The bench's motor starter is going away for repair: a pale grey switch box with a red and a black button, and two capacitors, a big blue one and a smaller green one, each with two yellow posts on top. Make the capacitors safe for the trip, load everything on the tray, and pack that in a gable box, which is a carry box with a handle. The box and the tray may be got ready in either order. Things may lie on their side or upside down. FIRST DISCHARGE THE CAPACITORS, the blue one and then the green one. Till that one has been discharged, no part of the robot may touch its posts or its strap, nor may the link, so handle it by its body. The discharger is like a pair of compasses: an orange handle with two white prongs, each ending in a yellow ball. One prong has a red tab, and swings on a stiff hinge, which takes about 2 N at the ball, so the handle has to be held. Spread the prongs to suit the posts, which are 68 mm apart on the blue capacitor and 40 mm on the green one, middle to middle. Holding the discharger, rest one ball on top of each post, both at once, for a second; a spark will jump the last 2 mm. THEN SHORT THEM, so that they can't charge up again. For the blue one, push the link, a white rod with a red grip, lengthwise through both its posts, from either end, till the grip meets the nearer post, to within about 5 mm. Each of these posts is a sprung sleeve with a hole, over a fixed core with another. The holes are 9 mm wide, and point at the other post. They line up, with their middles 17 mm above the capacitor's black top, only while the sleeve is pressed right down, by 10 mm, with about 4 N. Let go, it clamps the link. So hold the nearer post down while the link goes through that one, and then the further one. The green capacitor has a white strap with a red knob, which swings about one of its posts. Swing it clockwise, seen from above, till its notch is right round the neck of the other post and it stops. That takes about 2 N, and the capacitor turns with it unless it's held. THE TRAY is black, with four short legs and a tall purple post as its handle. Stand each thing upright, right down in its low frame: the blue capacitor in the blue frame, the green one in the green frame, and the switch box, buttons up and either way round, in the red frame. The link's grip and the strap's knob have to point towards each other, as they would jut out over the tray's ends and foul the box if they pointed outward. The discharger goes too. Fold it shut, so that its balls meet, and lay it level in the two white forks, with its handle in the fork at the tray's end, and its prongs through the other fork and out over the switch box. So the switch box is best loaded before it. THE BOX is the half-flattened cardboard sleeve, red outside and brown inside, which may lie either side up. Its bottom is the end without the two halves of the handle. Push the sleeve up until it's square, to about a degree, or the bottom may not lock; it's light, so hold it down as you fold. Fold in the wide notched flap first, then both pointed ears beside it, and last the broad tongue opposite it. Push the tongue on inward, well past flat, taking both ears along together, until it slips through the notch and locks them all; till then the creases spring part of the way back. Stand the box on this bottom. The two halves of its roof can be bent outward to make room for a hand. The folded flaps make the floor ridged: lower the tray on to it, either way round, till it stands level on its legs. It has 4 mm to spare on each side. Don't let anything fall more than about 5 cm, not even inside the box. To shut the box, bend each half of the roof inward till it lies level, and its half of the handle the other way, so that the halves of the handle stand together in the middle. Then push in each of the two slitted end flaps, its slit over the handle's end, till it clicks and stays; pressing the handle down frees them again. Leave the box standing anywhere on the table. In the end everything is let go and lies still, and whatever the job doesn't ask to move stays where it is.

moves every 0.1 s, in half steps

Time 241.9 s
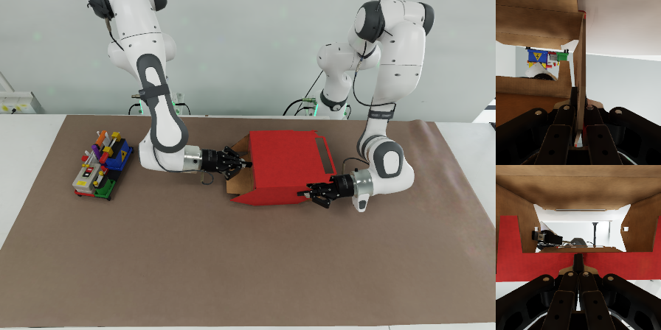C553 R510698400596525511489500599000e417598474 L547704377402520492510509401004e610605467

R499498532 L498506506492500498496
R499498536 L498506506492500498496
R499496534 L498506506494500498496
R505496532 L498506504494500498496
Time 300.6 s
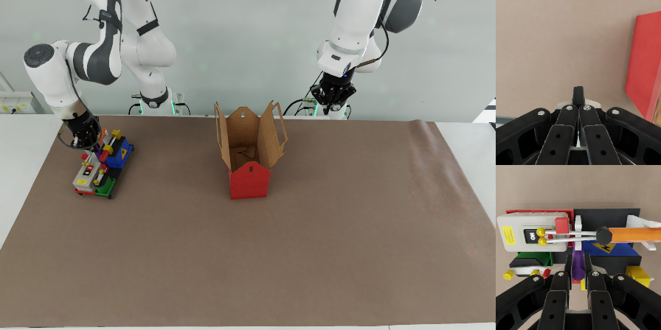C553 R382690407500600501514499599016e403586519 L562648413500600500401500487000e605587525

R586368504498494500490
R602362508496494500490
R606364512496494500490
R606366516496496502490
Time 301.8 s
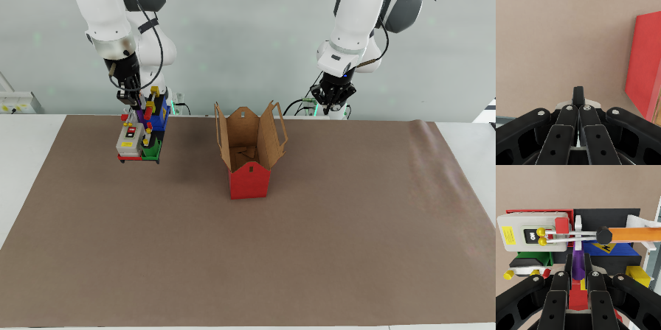C553 R428644411500600500500500600016e407587528 L562648413500600500401500487000e605587525

R600378502498498500490
R602382500500498500490
R598398496500498500490
R594414494
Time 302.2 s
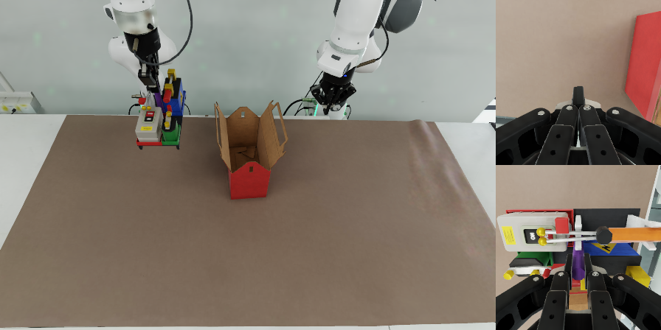C553 R443630412500600499496501600016e408587524 L562648413500600500401500487000e605587525

R584428494500500500490
R584442496
R586452498500500498490
R580458498
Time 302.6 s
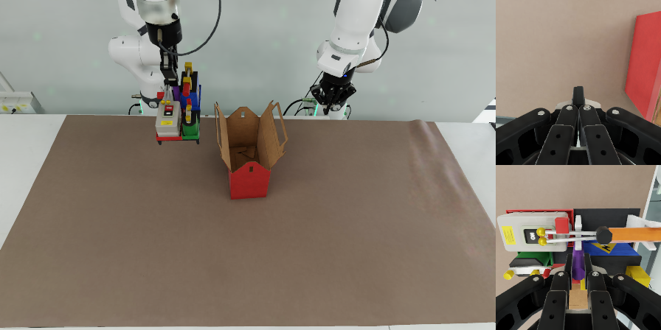C553 R456625413500600500493500600016e410586518 L562648413500600500401500487000e605587525

R582464500500502500490
R586468502500502500490
R580470502
R582472500
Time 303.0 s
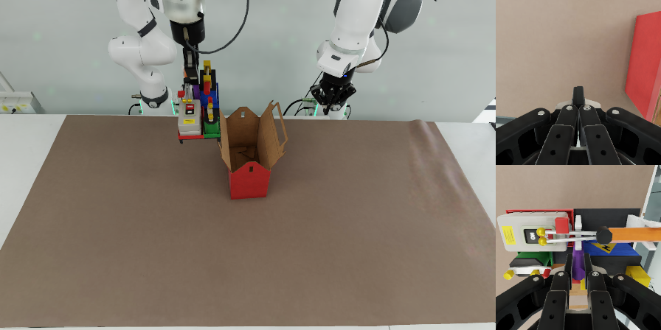C553 R470625414501600500491500600016e411586512 L562648413500600500401500487000e605587525

R582474498498502502490
R574474498
R576474496498502504490
R576472494496502504490
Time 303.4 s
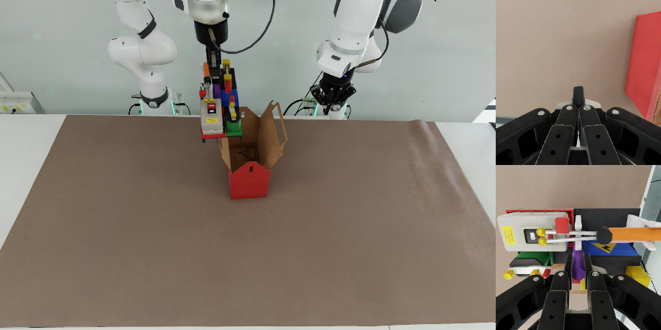C553 R484625416503600502490498599016e414587506 L562648413500600500401500487000e605587525

R568472489496502506490
R570474487494502506490
R574478486494502506490
R564478485494504506490
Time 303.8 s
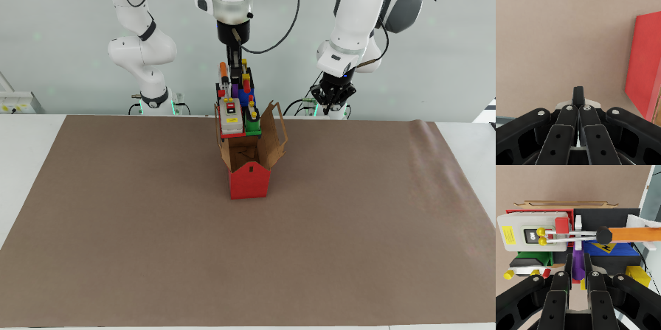C553 R496625417502600503487498599016e417589498 L562648413500600500401500487000e605587525

R554492481500504506490
R542506477502504506490
R525502475502504506490
R511510472502506506490
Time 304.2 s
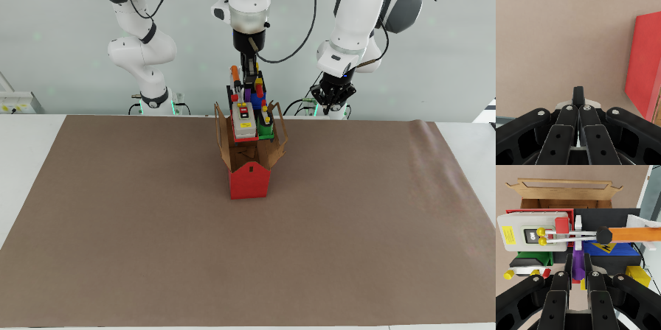C553 R504629416502600507486493599016e420591490 L562648413500600500401500487000e605587524

R501510476502506508490
R496508478502506508490
R494498484498506508490
R494496484498506506490
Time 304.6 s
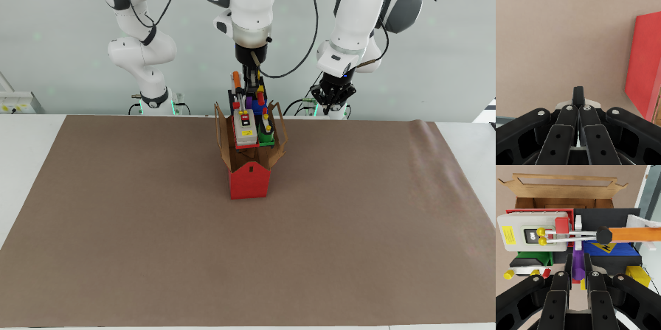C553 R505634414501599512486488598016e421593486 L562648413500600500401500487000e605587524

R492494486496506506490
R492494486496506506490
R492496486498506506490
R492498486498506506490
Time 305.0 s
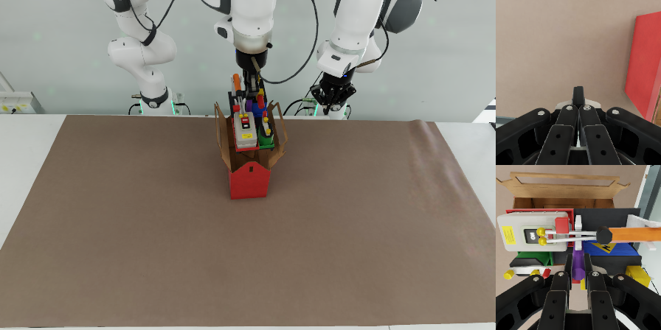C553 R505636414501599514486487598016e422594485 L562648413500600500401500487000e605587524

R492498486498506506490
R490494486498506506490
R490488488496506506490
R490482490494506506490
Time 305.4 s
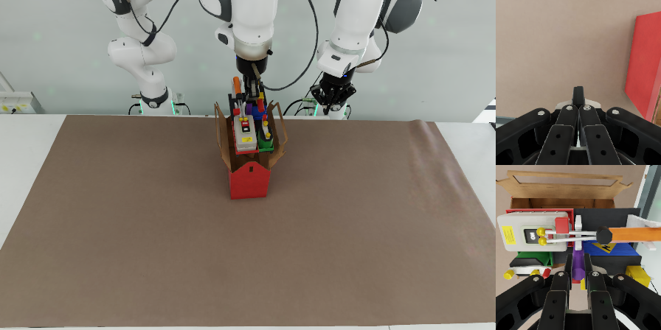C553 R505638413501599516486485598016e422594483 L562648413500600500401500487000e605587524

R490478490494506506490
R490476490494506506490
R490478492494506506490
R490478492494506506490
R490480490494506506490
R490480490494506506490
R490480490494506506490
R490478492494506506490
R490478492494506506490
R492480492494504506490
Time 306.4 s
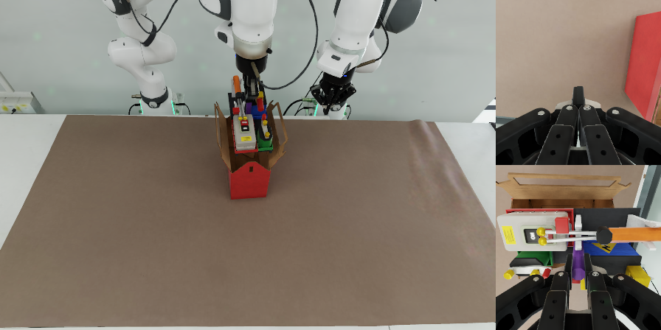C553 R505637413500599516487485598016e422594483 L562648413500600500401500487000e605587524

R492486490494504506490
R494488490494504506490
R494490490494504504490
R494488490494502504490
R494488492494502504490
R494488492494502504490
R494488492494502504490
R494488492494502504490
R494488492494502504490
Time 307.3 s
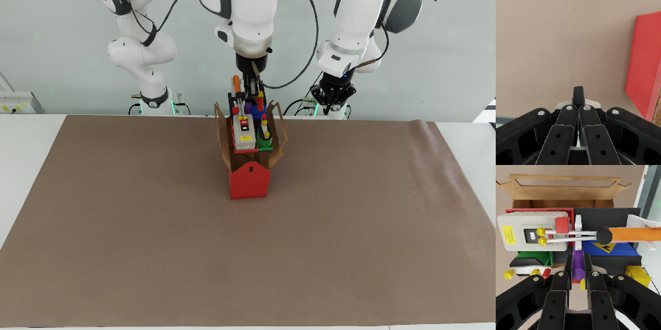C553 R505637413500599515488485598016e422594483 L562648413500600500401500487000e605587524

R494490492494502504490
R494492496
R496496498
R496498500
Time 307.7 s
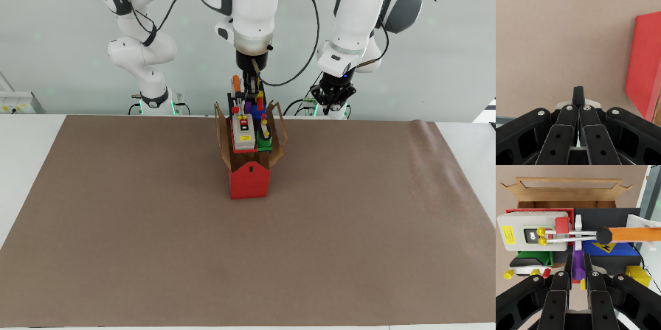C553 R505636412499599513488487598016e422594483 L562648413500600500401500487000e605587524

R496498500
R496498500
R496498500
R496498500
R496500498
R496500500
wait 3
R498510502
R498518504
R498530504
R498540504500500498490
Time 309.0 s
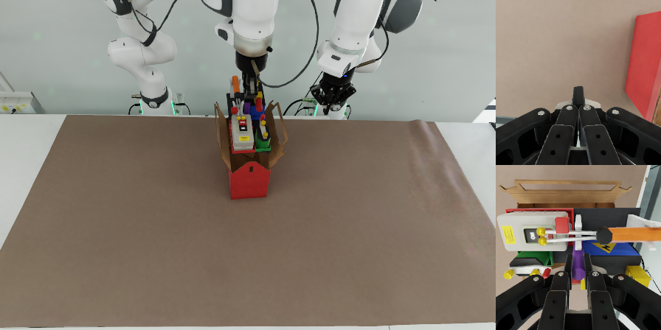C553 R504637412498599513489487598016e422594483 L562648413500600500401500487000e605587524

R500546504
R498548504
R496542506
R494534508
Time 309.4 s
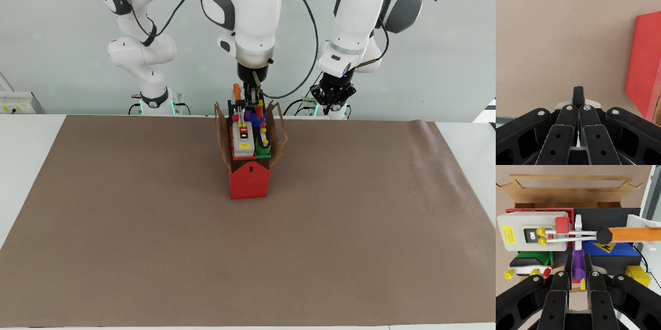C553 R505644411498599513489487598016e422594483 L562648413500600500401500487000e605587524

R492524506
R492516502
R492512498
R494510492
